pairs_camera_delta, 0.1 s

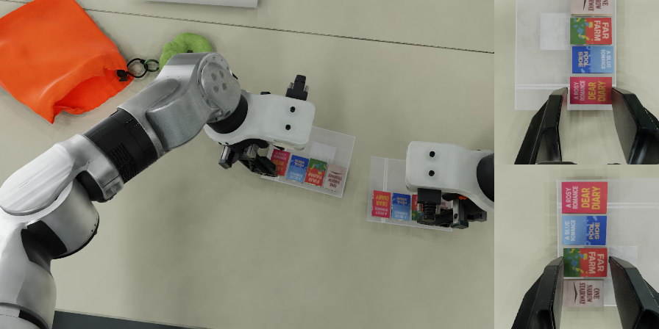R 207 48 701, -42 31 85, 12 -91 39, 31. L 37 -6 723, 50 43 75, -27 90 -34, 31. Camera 689, 0 -36 -93

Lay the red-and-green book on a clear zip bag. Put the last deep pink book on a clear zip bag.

R: position x=+0 y=+0 z=+0 grip=+13 | L: grip=+13
